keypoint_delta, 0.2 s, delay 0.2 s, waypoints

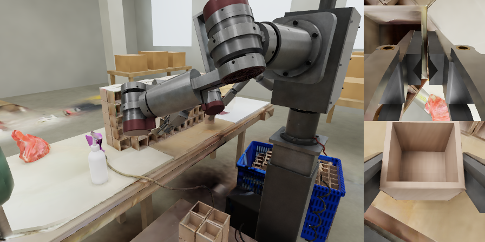R 173 426 1211, -59 80 13, 23 0 97, 58. L -96 378 886, -52 69 51, -6 56 -83, 5. Camera 507, 0 35 94, 100 0 0

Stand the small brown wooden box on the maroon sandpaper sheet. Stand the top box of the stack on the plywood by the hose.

R537500543511501559500500476 L516501530546525498531529487
